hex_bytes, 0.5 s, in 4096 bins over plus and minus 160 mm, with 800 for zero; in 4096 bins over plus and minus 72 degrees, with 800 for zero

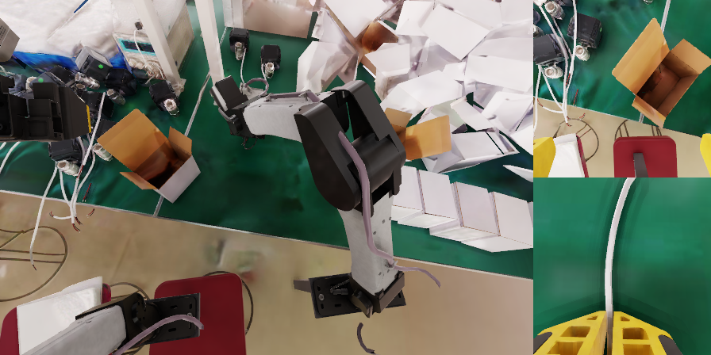R -18 540 430, 10 78 62, 99 -1 -14, 4. L -295 248 188, -6 89 46, 99 1 10, 94. Camera 553, 5 91 42, 100 -5 0

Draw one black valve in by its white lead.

6077F96488107FB7E8D3B800800800800800800000
